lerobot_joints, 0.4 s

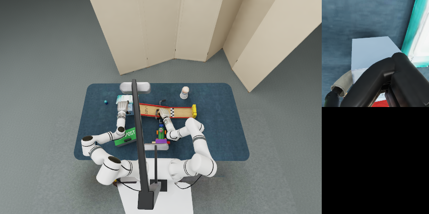R joints 74 -111 6 -73 -14 64 -10, 440 31 54, 2 85 -53, 100 -3 -1, 7, tips -15 99 111, -34 113 140, -32 80 87, -42 81 67, -56 83 55. L joints -33 -92 -35 -90 29 57 70, 493 262 104, 19 -25 -95, 98 8 17, 66, tips -2 85 131, 11 145 146, 18 80 84, 35 78 77, 50 82 63. Camera -43 -29 1260, 43 1 -90, -2 -100 -2
{"right_j1.pos": 74.0, "right_j2.pos": -111.0, "right_j3.pos": 6.2, "right_j4.pos": -73.3, "right_j5.pos": -14.1, "right_j6.pos": 63.5, "right_j7.pos": -10.2, "right_grip.pos": 7, "right_thumb_x.pos": -15.0, "right_thumb_y.pos": 98.9, "right_thumb_z.pos": 110.7, "right_index_x.pos": -34.1, "right_index_y.pos": 113.2, "right_index_z.pos": 140.3, "right_middle_x.pos": -32.1, "right_middle_y.pos": 80.3, "right_middle_z.pos": 86.8, "right_ring_x.pos": -42.3, "right_ring_y.pos": 81.3, "right_ring_z.pos": 67.0, "right_little_x.pos": -56.3, "right_little_y.pos": 83.5, "right_little_z.pos": 54.5, "left_j1.pos": -33.0, "left_j2.pos": -91.6, "left_j3.pos": -34.6, "left_j4.pos": -90.4, "left_j5.pos": 28.7, "left_j6.pos": 56.5, "left_j7.pos": 70.4, "left_grip.pos": 64, "left_thumb_x.pos": -1.8, "left_thumb_y.pos": 84.8, "left_thumb_z.pos": 130.8, "left_index_x.pos": 11.1, "left_index_y.pos": 145.3, "left_index_z.pos": 146.5, "left_middle_x.pos": 18.2, "left_middle_y.pos": 80.2, "left_middle_z.pos": 84.3, "left_ring_x.pos": 35.1, "left_ring_y.pos": 78.4, "left_ring_z.pos": 76.8, "left_little_x.pos": 50.1, "left_little_y.pos": 82.4, "left_little_z.pos": 63.2}

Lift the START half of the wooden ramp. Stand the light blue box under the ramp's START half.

{"right_j1.pos": 65.7, "right_j2.pos": -107.9, "right_j3.pos": 4.5, "right_j4.pos": -75.1, "right_j5.pos": -29.2, "right_j6.pos": 62.4, "right_j7.pos": 3.8, "right_grip.pos": 0, "right_thumb_x.pos": -15.0, "right_thumb_y.pos": 99.0, "right_thumb_z.pos": 110.7, "right_index_x.pos": -34.1, "right_index_y.pos": 113.0, "right_index_z.pos": 140.2, "right_middle_x.pos": -32.1, "right_middle_y.pos": 80.3, "right_middle_z.pos": 86.7, "right_ring_x.pos": -42.3, "right_ring_y.pos": 81.3, "right_ring_z.pos": 67.0, "right_little_x.pos": -56.3, "right_little_y.pos": 83.5, "right_little_z.pos": 54.5, "left_j1.pos": -35.7, "left_j2.pos": -99.0, "left_j3.pos": -32.1, "left_j4.pos": -83.9, "left_j5.pos": 34.9, "left_j6.pos": 54.0, "left_j7.pos": 68.9, "left_grip.pos": 49, "left_thumb_x.pos": -1.8, "left_thumb_y.pos": 84.8, "left_thumb_z.pos": 130.8, "left_index_x.pos": 11.1, "left_index_y.pos": 145.3, "left_index_z.pos": 146.5, "left_middle_x.pos": 18.2, "left_middle_y.pos": 80.2, "left_middle_z.pos": 84.3, "left_ring_x.pos": 35.1, "left_ring_y.pos": 78.4, "left_ring_z.pos": 76.8, "left_little_x.pos": 50.1, "left_little_y.pos": 82.4, "left_little_z.pos": 63.2}
